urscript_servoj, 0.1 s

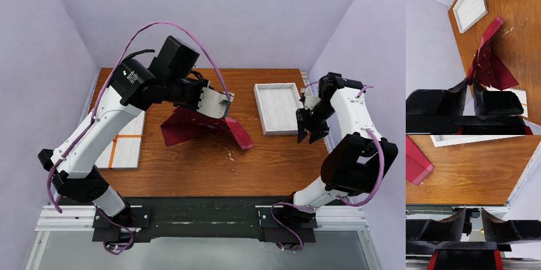R joints -14 95 82 -76 -3 -14, 256 -369 157, 4 4 -100, -1 -100 -4, 40. L joints -49 96 122 -72 3 69, 286 28 366, 43 -56 -71, -73 25 -64, 12. Camera -118 20 844, 49 -1 -87, 0 -100 2
servoj([-0.2406, 1.6574, 1.4370, -1.3322, -0.0506, -0.2364]) # right
rq_move(136) # right
servoj([-0.8537, 1.6739, 2.1288, -1.2611, 0.0533, 1.2004]) # left
rq_move(221) # left

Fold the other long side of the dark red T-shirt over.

servoj([-0.2248, 1.6729, 1.4110, -1.3348, -0.0084, -0.2543]) # right
servoj([-0.7879, 1.6719, 2.2559, -1.2518, 0.0918, 1.2593]) # left
rq_move(255) # left
